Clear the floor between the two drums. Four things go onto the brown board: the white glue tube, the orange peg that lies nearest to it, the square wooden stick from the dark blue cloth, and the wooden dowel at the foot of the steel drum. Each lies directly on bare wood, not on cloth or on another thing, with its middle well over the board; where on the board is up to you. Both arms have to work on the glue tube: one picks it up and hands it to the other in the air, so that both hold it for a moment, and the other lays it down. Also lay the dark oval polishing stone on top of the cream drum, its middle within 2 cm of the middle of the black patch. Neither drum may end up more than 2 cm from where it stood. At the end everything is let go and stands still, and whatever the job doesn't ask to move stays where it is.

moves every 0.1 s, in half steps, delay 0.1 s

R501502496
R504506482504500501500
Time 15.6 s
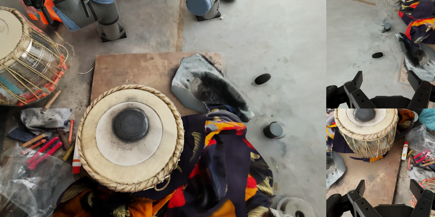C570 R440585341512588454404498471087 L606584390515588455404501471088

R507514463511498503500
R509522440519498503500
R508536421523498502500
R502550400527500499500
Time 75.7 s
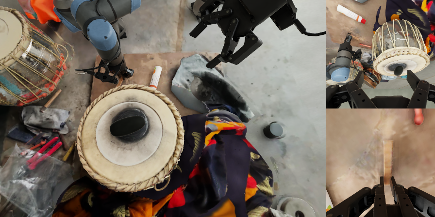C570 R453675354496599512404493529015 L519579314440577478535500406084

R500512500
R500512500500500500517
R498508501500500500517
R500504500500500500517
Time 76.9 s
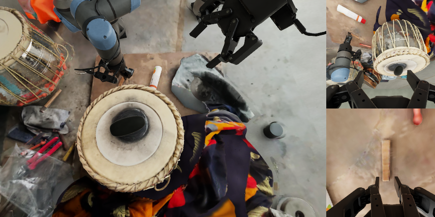C570 R452673354496599512404493529032 L519579314440577478535500406084

R502476499
R501484498
R501492498
hold
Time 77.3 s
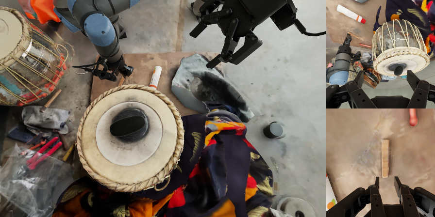C570 R453670354496599512404493529032 L519579314440577478535500406084

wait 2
R489496482
R460488436
R417482383501496502500
R378482354499494502500
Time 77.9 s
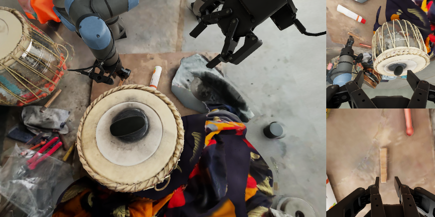C570 R448668347497599512404493529032 L519579314440577478535500406084

R365486366499494502500
R393494409
R445498459
R485502492
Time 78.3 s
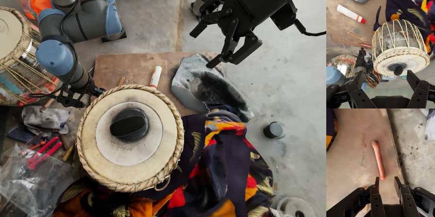C570 R428666326495599511404493526032 L519579314440577478535500406084

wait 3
R495502497502498501500
R480504489509498502500
R458508476520496505500
R435514468529494507500
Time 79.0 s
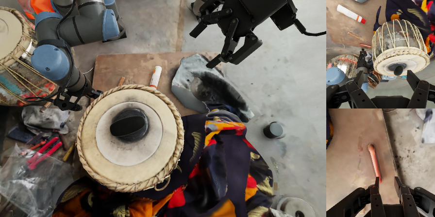C570 R424666324494599514404491525032 L519579314440577478535500406084

R414520463536492505500
R395524464544492501500
R380528468549492497500
R372532476552492494500
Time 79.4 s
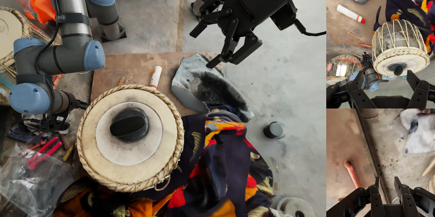C570 R408669318491592537403484517032 L519579314440577478535500406084

R366534488553492488500
R367534498553494482500
R373532507548496479500
R386530514542498478500
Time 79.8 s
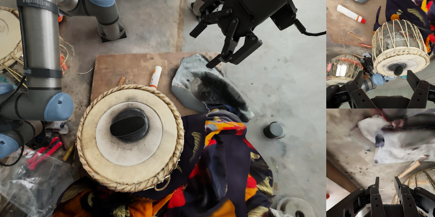C570 R384675316495576565401488507032 L519579314440577478535500406084

R404528519536498480500
R427522520526500483500
R456514512518500489500
R481506505507500494500
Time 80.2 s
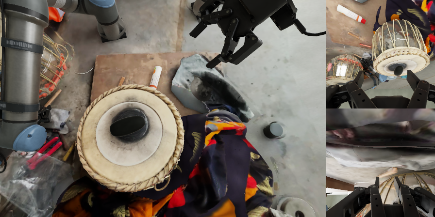C570 R368679319503560580400499505032 L519579314440577478535500406084

R496504501
hold
hold
hold
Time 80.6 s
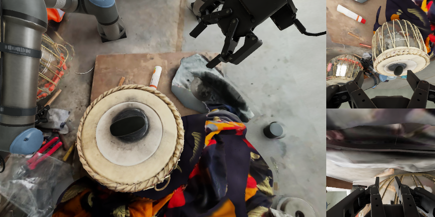C570 R366680319504559581400500504032 L519579314440577478535500406084

hold
R498506509500500500508
R498512517500498500508
R497514521500496500508
R497512521
R498510517
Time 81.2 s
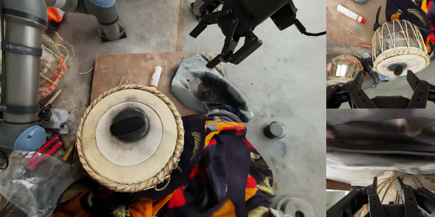C570 R366682322503558581400500503040 L519579314440577478535500406084

R499508513
R500506508
R500504506
R499502504
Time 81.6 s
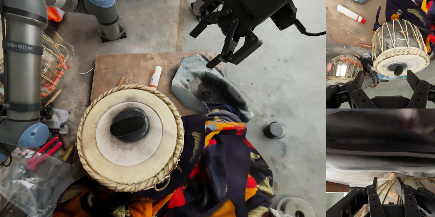C570 R366684324502558581400500503040 L519579314440577478535500406084

hold
R499500502500498500460
R500498500498498501460
R500498500498498501460
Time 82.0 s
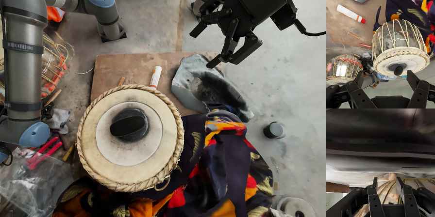C570 R366684325502558581400500502032 L519579314440577478535500406084

R501498498500500500476
R500500500500500500486
R500500500500500500486
R501502502500500500486
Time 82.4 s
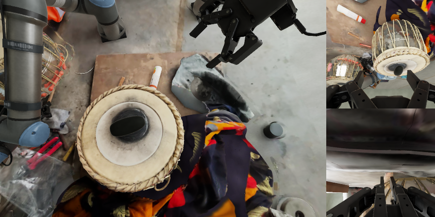C570 R366684325502559581400500502014 L519579314440577478535500406084

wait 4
R501498498
R505496495
R512494491
R520492489
